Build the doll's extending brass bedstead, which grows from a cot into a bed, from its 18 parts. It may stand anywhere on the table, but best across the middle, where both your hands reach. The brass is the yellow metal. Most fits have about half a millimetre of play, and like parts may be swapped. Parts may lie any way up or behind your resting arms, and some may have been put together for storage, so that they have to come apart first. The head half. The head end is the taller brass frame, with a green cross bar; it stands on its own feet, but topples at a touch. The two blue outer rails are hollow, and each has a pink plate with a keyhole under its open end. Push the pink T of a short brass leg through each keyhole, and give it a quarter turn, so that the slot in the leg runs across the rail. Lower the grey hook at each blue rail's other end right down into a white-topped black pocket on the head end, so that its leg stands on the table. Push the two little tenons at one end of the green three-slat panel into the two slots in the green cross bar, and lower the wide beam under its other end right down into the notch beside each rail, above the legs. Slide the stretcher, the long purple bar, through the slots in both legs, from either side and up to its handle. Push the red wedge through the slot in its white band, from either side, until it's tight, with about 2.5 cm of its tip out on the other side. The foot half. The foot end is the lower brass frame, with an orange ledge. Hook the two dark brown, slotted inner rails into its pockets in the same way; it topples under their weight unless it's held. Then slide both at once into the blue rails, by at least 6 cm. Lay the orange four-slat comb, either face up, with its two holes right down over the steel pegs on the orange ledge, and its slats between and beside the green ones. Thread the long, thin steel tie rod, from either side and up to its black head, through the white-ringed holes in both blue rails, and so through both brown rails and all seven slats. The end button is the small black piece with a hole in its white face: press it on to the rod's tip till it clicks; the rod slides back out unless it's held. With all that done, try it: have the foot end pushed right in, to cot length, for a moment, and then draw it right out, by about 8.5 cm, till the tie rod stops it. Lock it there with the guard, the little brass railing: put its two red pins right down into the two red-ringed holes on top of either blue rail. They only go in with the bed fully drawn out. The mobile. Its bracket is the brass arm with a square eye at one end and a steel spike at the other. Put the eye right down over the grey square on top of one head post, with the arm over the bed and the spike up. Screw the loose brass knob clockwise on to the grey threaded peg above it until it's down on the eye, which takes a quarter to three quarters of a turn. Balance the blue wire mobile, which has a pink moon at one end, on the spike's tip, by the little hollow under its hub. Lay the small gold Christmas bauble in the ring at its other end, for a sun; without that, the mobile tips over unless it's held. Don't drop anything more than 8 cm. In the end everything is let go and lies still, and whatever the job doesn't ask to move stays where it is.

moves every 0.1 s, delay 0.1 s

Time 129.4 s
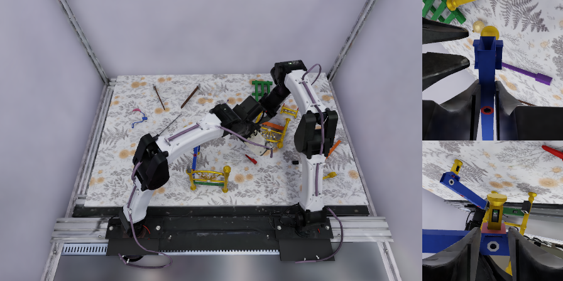C560 R531699385451585484573531440029 L522696381534585540435552445013

hold
hold
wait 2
R506499498501499498500 L495500497496493498490
R512499496502498497500 L489501493493486497490
